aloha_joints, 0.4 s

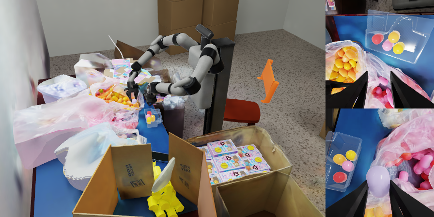R joints -37 64 -51 -103 15 2 -53, 434 -161 166, 7 62 -78, 99 2 10, 32. L joints -61 32 -80 -103 -39 -24 -45, 345 -76 179, 0 -40 -91, 5 91 -40, 36. Camera 856 1552 1296, -29 -77 -56, -94 35 0
[-1.067, 0.565, -1.393, -1.804, -0.685, -0.416, -0.784, 0.40, -0.647, 1.118, -0.893, -1.800, 0.266, 0.035, -0.920, 0.36]

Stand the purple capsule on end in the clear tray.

[-1.069, 0.697, -1.357, -1.864, -0.646, -0.427, -0.669, 0.39, -0.602, 1.191, -0.940, -1.895, 0.356, -0.043, -0.895, 0.29]
